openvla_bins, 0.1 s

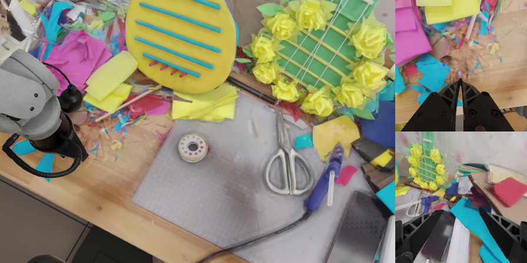R 361 143 638, 16 -52 84, 98 17 -8, 82. L -250 35 841, 0 36 93, 81 55 -21, 4. Camera 811, 0 -35 -94

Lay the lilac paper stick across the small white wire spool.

128 128 128 128 128 128 255 127 126 126 128 128 128 4
